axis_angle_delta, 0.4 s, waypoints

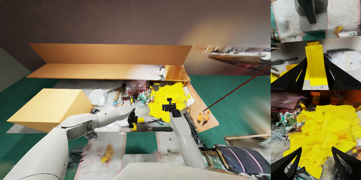R 588 -293 202, 77 -7 -63, 3 -99 14, 89. L 426 81 73, -34 -7 -94, 7 99 -9, 47. Base. Camera 159 59 943, 66 0 -75, 0 -100 0

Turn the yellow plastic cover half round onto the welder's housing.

right gripper: 8.9
left position: -0.4 -0.3 -0.3; rotation: -0.60 0.61 0.52 0.4; gripper: 3.5
base: 0.0 0.0 0.0
